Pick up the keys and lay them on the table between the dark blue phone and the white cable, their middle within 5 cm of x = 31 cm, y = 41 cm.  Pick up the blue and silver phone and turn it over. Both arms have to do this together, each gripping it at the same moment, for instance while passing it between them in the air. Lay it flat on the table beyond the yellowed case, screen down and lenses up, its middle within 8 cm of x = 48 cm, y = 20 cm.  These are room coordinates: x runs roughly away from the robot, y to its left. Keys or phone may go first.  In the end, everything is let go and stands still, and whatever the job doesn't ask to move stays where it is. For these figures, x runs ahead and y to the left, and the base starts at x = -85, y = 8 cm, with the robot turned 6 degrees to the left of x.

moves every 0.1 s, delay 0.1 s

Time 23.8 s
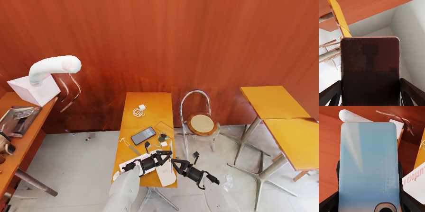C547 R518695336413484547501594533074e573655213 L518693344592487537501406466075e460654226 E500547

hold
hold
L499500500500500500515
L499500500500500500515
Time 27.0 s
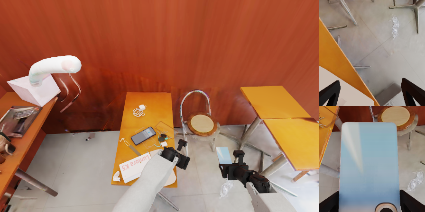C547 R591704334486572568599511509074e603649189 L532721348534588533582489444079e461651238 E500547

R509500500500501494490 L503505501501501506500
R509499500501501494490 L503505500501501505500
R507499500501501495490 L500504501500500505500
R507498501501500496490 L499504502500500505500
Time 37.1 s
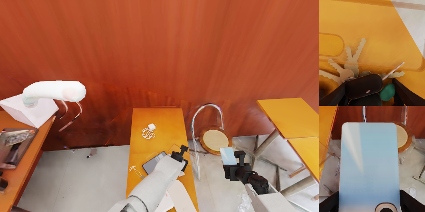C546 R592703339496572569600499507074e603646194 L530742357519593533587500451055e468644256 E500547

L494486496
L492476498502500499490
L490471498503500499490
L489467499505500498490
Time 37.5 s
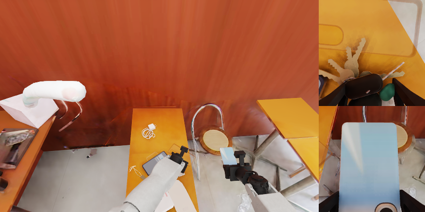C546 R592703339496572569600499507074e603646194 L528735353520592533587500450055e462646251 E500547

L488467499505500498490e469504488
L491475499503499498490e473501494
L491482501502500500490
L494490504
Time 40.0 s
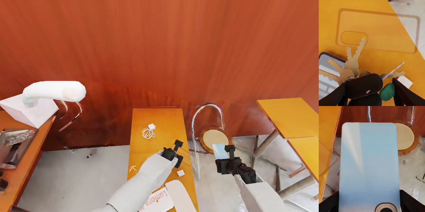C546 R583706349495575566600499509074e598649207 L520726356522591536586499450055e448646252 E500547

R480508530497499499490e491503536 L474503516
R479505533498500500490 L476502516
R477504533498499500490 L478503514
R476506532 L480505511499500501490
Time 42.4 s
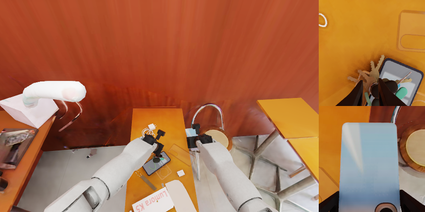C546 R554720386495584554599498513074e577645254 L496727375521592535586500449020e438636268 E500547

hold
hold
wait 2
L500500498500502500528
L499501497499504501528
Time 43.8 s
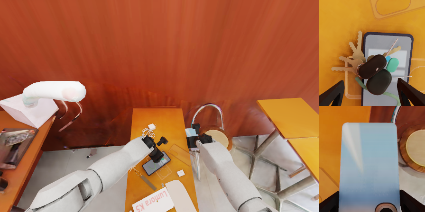C546 R554720386495584554599498513074e577645254 L494731365522596518560501420068e430628275 E500547

L497495500499510502500
L496496500500510502500
L496497501500506502500
L497498500500504501500
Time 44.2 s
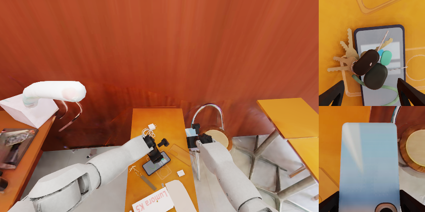C546 R554720386495584554599498513074e577645254 L494730364522597513551500414068e428625278 E500547

L499500497499505501500
L499500498500504501500
hold
L499498503
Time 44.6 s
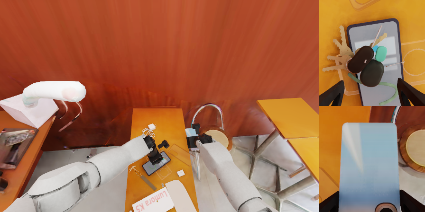C546 R554720386495584554599498513074e577645254 L494731361521597511546500411068e428624279 E500547

L499498503
L500498502
L500499502
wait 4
L501502501
L502503502
L504506505499500501500
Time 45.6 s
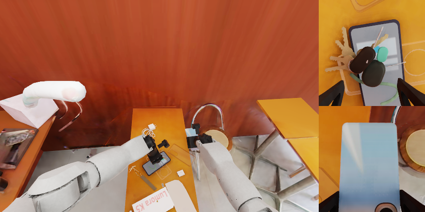C546 R554720386495584554599498513074e577645254 L493731362521597511546500411068e429624280 E500547

L507509506
L510510506499500501500
L510510502
L507509500
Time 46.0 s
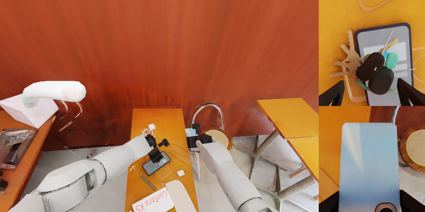C546 R554720386495584554599498513074e577645254 L495734365520597511547501412068e434624281 E500547

L503508500
L501508499
L500508498
L500507498
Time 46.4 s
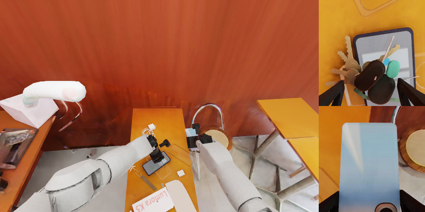C546 R554720386495584554599498513074e577645254 L495736366520597511547501412069e437625282 E500547

L502507498
L502506497499500500492
L501505497499500501492
L500504497499500501485
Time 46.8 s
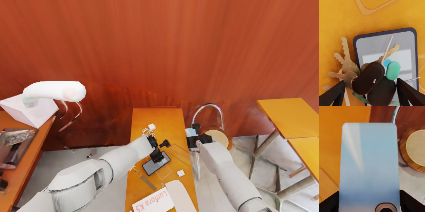C546 R554720386495584554599498513074e577645254 L496738366520597511547500412061e439625282 E500547

L500502498500500500485
L500501499500500500485
L500502498500500500485
L501502498500500500485
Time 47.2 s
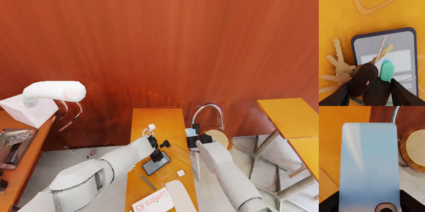C546 R554720386495584554599498513074e577645254 L496738366520598511547500412050e439625282 E500547

L500501498500500500485
L500501498500500500492
L500502499499500500492
L501501499499500500492
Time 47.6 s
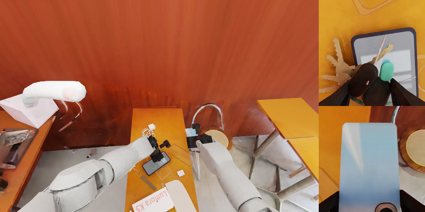C546 R554720386495584554599498513074e577645254 L496738366520597511547500412050e439625282 E500547

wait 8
L500499500
L500496500
L499491501
R499500501 L497487503
R494502507 L492486509
R489503513499500500490 L487486514
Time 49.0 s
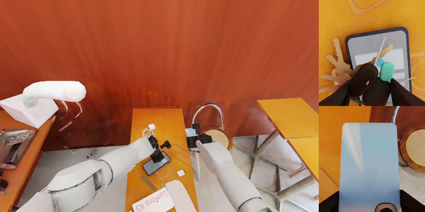C546 R554721387495584554599498513074e575644256 L496737364519598509546499411050e437625282 E500547

R481502524499500500490 L482489521502498500490
R475503530498499500490 L479492524502497500490
R479498525 L485494519501497500490
R480497526 L486495518501497499490
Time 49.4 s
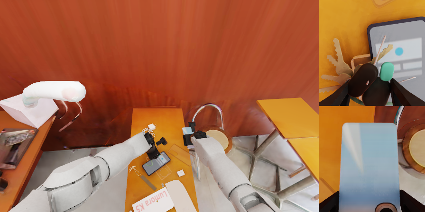C546 R547723395495586551599497513074e569639266 L487735370517598510549500413050e436623284 E500547

R479503527499499500490 L486495521
R486507519 L492494518501498499490
R481501524498499500490 L489493520
R475501530 L486494521501498499490
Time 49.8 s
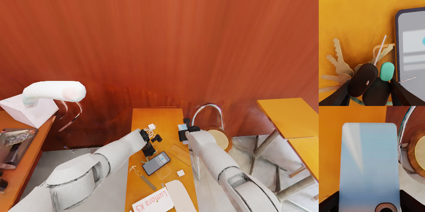C546 R542726402495587550599498514074e560630280 L482735375518598510551500414050e438622286 E500547

R479500525499499500490e464455551 L490495518
R478497523499498500490e472473539 L487497520501498500490
R478499520e475480533 L490498514
R478500522501499502490 L486499518501497500490
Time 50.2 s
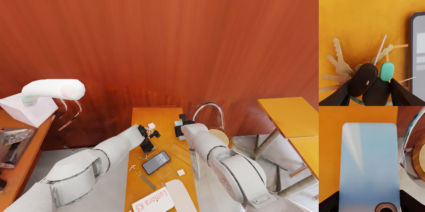C546 R530728409494588548599498517074e546622291 L475736378518598510552499415050e432626286 E500547

R486505517500500500490 L487500514
R493510509498500500490 L493501510
R498513503 L496500508
R495513506500500501490 L492503512
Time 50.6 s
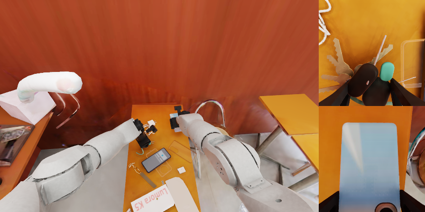C546 R531715413494588547598498518074e547609297 L475724380517598511554500416050e431618287 E500547

R494511509499500500490 L495500512
R491509513500500500490 L492500515502499499490
R490507514499500500490 L493501511
R491507510 L493502508
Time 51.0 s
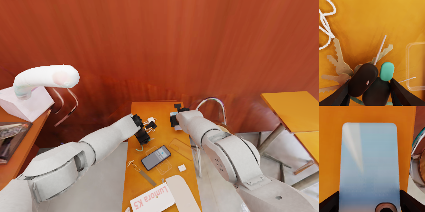C546 R529711416495589546598497517074e546607298 L475717383518598511554500416050e426616287 E500547

R494514507 L493507507
R497518506 L497509507
R498520504 L499509508
R498519502 L501508506
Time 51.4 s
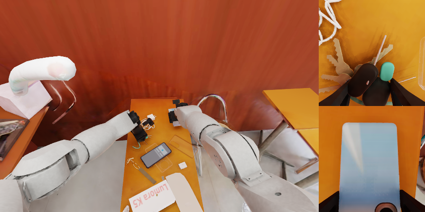C546 R529708414495589545598497518074e546605296 L473713380517598512554500416050e424614284 E500547

R498515501 L501506506
R498511501 L500504506
R499509501 L499503506
R499509501e503515499 L499502506
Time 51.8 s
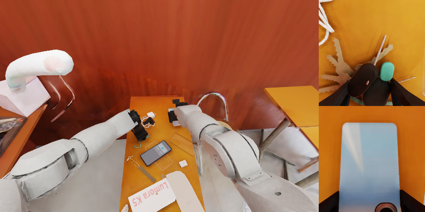C546 R527709414494589545598497518074e545608296 L473713380518598512554500416050e422616284 E500547

R499510501e503516498 L499504504
R501509500 L499505502
R504511497 L499505501
R505509498e501504501 L499503501
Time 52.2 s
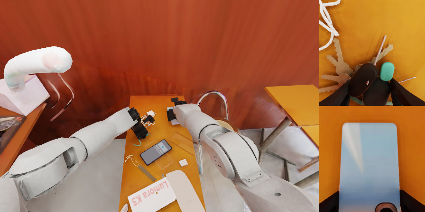C547 R527705415493589546598499518074e547606295 L475708382519598512554500416050e423612284 E500547

R505507498
R503503500
R502502501e501500502 L500502500
R503505498e499496503 L499502500
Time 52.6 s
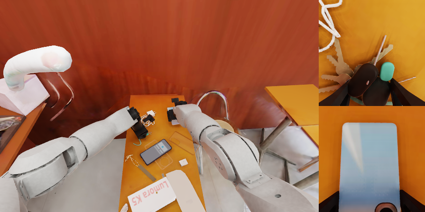C547 R527704416493589546598498518074e548607295 L475708382519597512554500416050e423612285 E500547

R502505498 L499502499e498498502
R501503498
hold
L499502499
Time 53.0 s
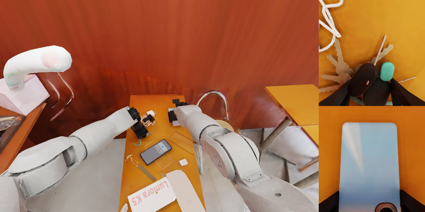C547 R529706415494589545599498517074e547606296 L475708382519597512555500417050e423611285 E500547

hold
hold
hold
hold
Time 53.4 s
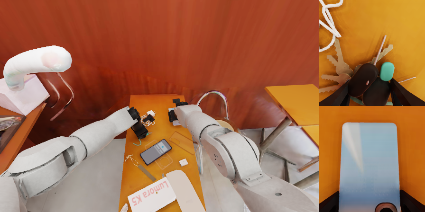C547 R529706415494589545598497517074e547605296 L475708382519597512555500416050e423611285 E500547

hold
R500501500499500500514 L500501499500499500514
hold
L499501500500499500496
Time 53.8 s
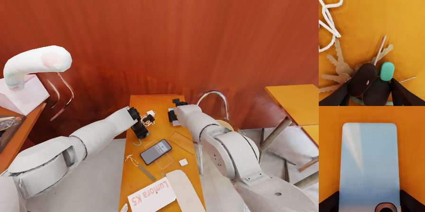C547 R529705415494589545598498517084e547606296 L475708381519597512555500416060e423611285 E500547

R500503498500500500491 L500500502500500500488
R500505497499500500490 L501499502500500500492
R502509495499500500494e499495502 L502499501
R505509494e498492504
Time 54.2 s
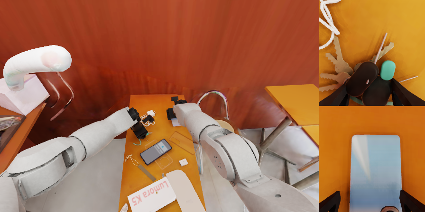C546 R527700418493588546598498518075e547602297 L474704383518597513555501417051e423607286 E500547

R502498501
R500499502
R500500501501500500514 L500500501500500500521
R501501500500500500514 L500501501500500500521
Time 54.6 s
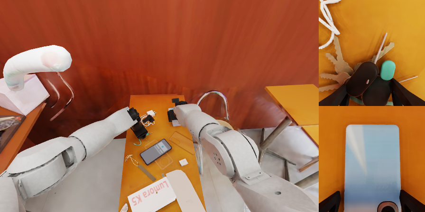C546 R528701417494589545598498518081e547600298 L475704383518598512555500417057e423607286 E500547

R500500501500500500508e501501499 L500501501500500500514
R499499501e502504497
hold
R503500502
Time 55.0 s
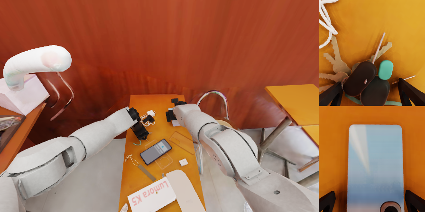C546 R526701416493589545598498518088e546599298 L475704383519598512555500417071e423607286 E500547

R504499502e505504498
R501500500 L500499500
R500502497 L500498500
R498493499e513533482 L501492500
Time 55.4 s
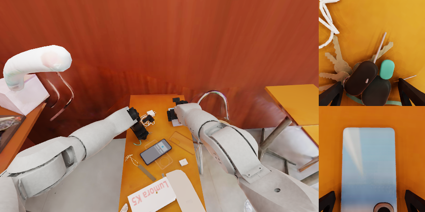C546 R530702416495590544598497517088e547600298 L474703383518598512555500417071e422607286 E500547

R495482505e521547474 L500486500
R498474502505500502500e529569458 L498476498502500497500
R509476492507501501500e530572451 L494469498504500495500
R514471485511501501500e533575442 L487465496505499493500
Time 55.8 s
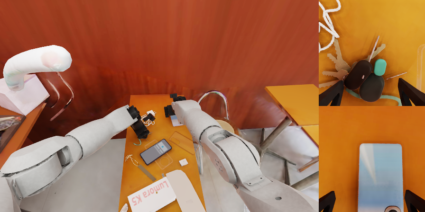C546 R525693420492587548598499518088e551609292 L477696382523596514554499416071e417605284 E500547

R510461482515501502500e533571438 L483465494506499492500
R503460482515500503500e529558446 L484474493505499493500
R498464482514499503500e525545454 L489484492503500495500
R495478484509498503500e517529469 L496493495e488493495
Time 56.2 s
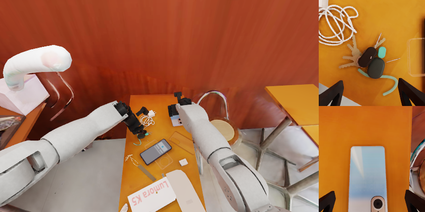C546 R530682418493579561599497516088e558624280 L469684382530593521556501417071e406602279 E500547

R493495486503498502500e509514484 L502498496e495494500
R489506490 L504498498
R485502494499497501500 L502495502
R484499496499497501500 L502495502
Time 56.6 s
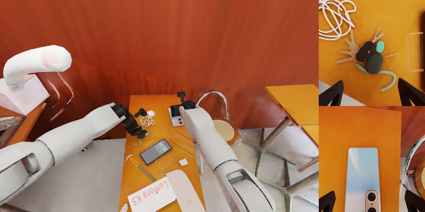C546 R533681415493577563599497515088e561630274 L470685380531593520556500417071e404601278 E500547

R484499496 L502497501
R485499496 L501498500
R490500497 L501498500
R494500498
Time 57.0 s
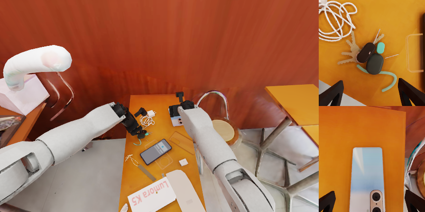C546 R530681414491577563599497517088e561630274 L470685380531593521556500417071e404601278 E500547

R496499499
R498498500
hold
hold
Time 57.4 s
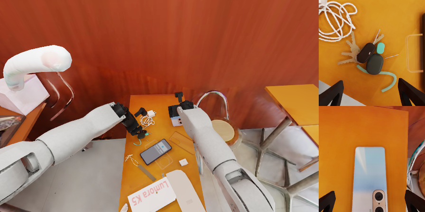C546 R529681414491577563598498517088e561630274 L470685380531593521556500417071e404601278 E500547

hold
hold
hold
hold
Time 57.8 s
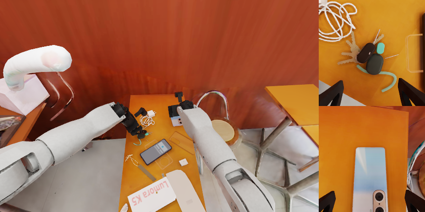C546 R529681414491577563598498517088e561630274 L470685380531593521556500417071e404601278 E500547

hold
hold
hold
hold
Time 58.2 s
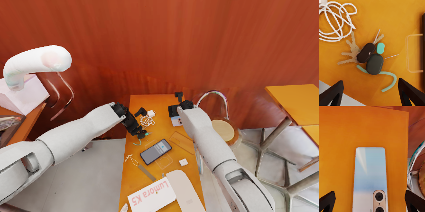C546 R529681414491577563598498517088e561630274 L470685380531593521556500417071e404601278 E500547

hold
hold
hold
hold
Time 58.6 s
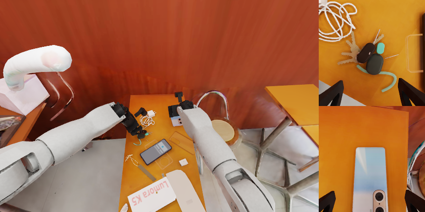C546 R529681414491577563598498517088e561630274 L470685380531593521556500417071e404601278 E500547

done
